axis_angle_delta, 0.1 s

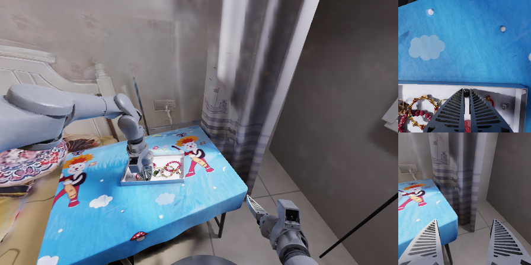R 390 -227 105, 88 -12 -47, -13 -99 0, 119. L 557 280 22, 0 0 -100, -7 100 0, 11. Base. Camera 48 27 670, 81 0 -59, 0 -100 0

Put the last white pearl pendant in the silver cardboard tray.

right rotation: 0.32 0.93 -0.16 0.1
left position: 0.2 0.3 0.1; rotation: 0.70 -0.63 0.34 0.4; gripper: 0.0
base: 0.0 0.0 0.0
